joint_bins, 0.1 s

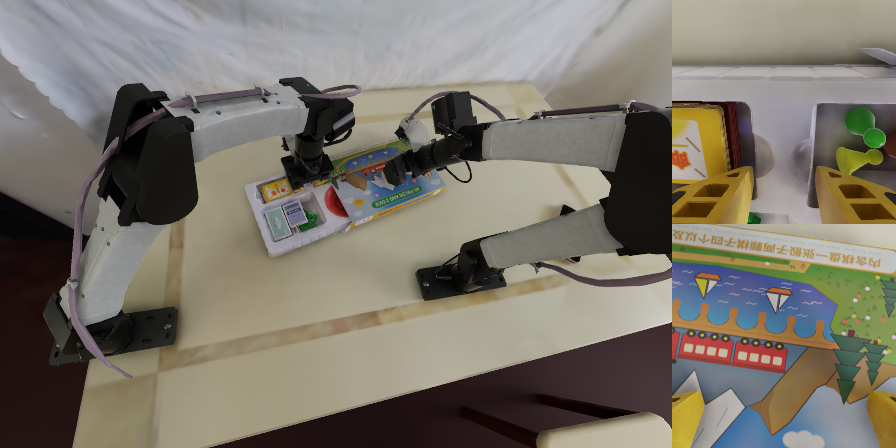R joints 6 79 34 -15 -8 -16, 304 -293 54, 49 20 -85, 41 -91 2, 94. L joints -55 141 122 -71 -5 -71, 285 -34 38, 8 5 -100, 27 -96 -2, 35. Camera -86 0 567, 42 -15 -89, -17 -98 8

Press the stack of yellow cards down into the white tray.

128 128 128 128 128 128 255 128 128 127 128 129 128 157
